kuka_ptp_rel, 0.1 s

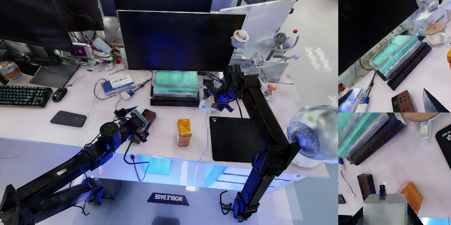R joints 17 104 109 -68 -18 49, 397 -137 216, 31 39 -87, -41 -76 -49, 43. L joints -31 51 27 17 -7 31, 294 140 221, 88 -45 -16, -47 -74 -48, 75. Camera -132 6 877, 57 3 -82, 9 -100 3

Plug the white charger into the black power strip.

R: PTP_REL {A1 1.89, A2 0.38, A3 -0.42, A4 3.49, A5 -1.83, A6 5.93}
R: GRIP(0.0)
L: PTP_REL {A1 -0.71, A2 3.78, A3 3.71, A4 -0.50, A5 2.27, A6 3.24}
L: GRIP(74.5)
